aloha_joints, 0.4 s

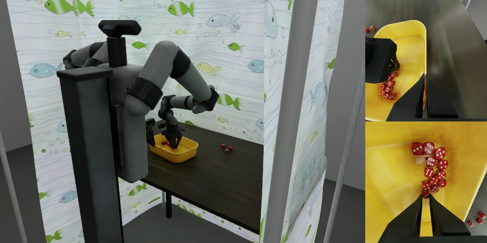R joints -48 2 -78 -86 48 78 7, 352 76 23, 11 -2 -99, 97 -22 12, 15. L joints -41 81 -83 -119 4 -11 -25, 251 124 55, 5 -69 -73, -98 11 -18, 3. Camera -593 -760 616, 72 60 -34, 64 -77 0
[-0.713, 1.407, -1.450, -2.085, 0.071, -0.197, -0.438, 0.03, -0.843, 0.043, -1.369, -1.497, 0.843, 1.365, 0.122, 0.16]

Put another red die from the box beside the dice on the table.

[-0.712, 1.407, -1.452, -2.086, 0.071, -0.197, -0.442, 0.00, -0.891, 0.065, -1.365, -1.533, 0.955, 1.371, 0.182, 0.00]
